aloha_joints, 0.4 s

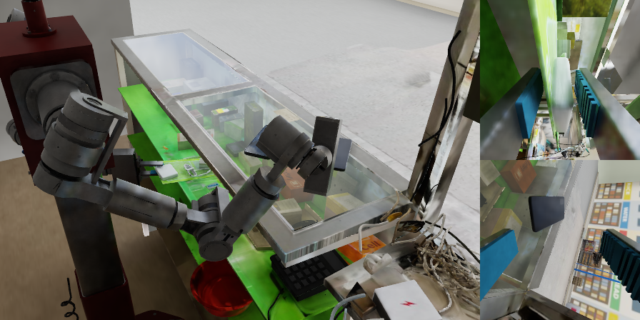R joints 147 -78 106 91 51 -104 59, 511 -364 354, 64 64 -43, 31 29 90, 73. L joints -57 -101 71 -73 -127 66 59, 282 256 8, 91 -41 0, 0 0 100, 28. Camera -28 -1008 841, 38 76 -53, 90 -44 0
[-0.989, -1.765, 1.231, -1.280, -2.225, 1.147, 1.037, 0.38, 2.569, -1.358, 1.847, 1.596, 0.894, -1.814, 1.036, 0.99]

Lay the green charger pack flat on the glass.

[-0.989, -1.765, 1.231, -1.279, -2.225, 1.145, 1.038, 0.00, 2.570, -1.355, 1.848, 1.596, 0.891, -1.814, 1.037, 0.99]
